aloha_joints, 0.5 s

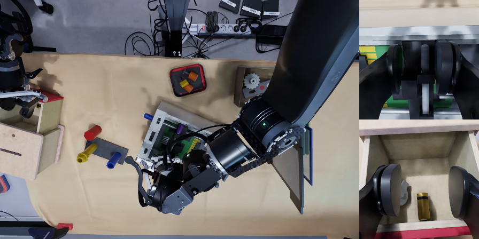R joints -26 52 -2 90 64 -23 9, 283 -443 94, 85 -39 -36, -41 -91 2, 43. L joints -64 2 71 52 -55 27 75, 426 -37 92, 25 -10 -96, -39 -92 0, 29. Camera 148 1 553, 32 -1 -95, -1 100 -2
[-1.109, 0.042, 1.246, 0.906, -0.965, 0.463, 1.305, 0.33, -0.459, 0.901, -0.033, 1.576, 1.114, -0.404, 0.153, 0.49]

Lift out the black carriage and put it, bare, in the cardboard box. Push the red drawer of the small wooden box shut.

[-1.104, 0.043, 1.245, 0.904, -0.965, 0.463, 1.301, 0.00, -0.232, 0.902, -0.163, 1.308, 1.082, -0.173, 0.074, 0.50]
